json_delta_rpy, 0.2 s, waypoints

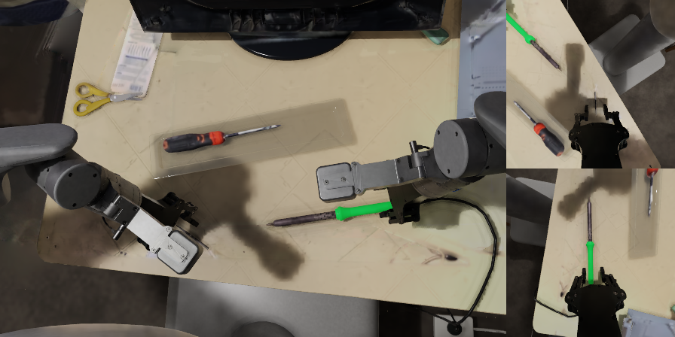R 272 -234 51, -7 34 -94, 98 21 0, 34. L 217 79 41, -18 -29 -94, -85 53 0, 36. Camera 147 -195 844, 21 20 -96, 4 -98 -19

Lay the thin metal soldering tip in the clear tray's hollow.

{"right": {"position": {"x": -0.1, "y": -0.1, "z": 0.1}, "grip": 0.49}, "left": {"position": {"x": -0.1, "y": 0.1, "z": 0.0}, "grip": 0.50}}
